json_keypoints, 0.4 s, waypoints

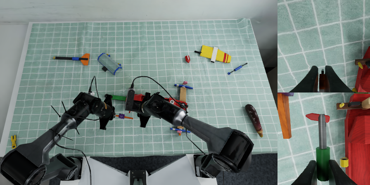R 222 -17 117, 16 20 -97, 98 -17 12, 12. L 210 113 112, 5 -24 -97, 98 -17 10, 6. Camera 6 0 928, 36 -1 -93, -2 -100 0
{"right": {"points": [203.0, -40.7, 233.2, 206.2, -14.0, 115.1, 237.9, -19.6, 119.2]}, "left": {"points": [204.2, 141.9, 228.1, 223.1, 110.4, 113.2, 197.9, 114.8, 110.7]}}

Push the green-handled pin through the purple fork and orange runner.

{"right": {"points": [203.0, -40.7, 233.2, 212.3, -15.0, 115.9, 231.8, -18.5, 118.4]}, "left": {"points": [204.7, 138.2, 231.6, 222.2, 105.6, 117.0, 202.6, 109.2, 114.7]}}
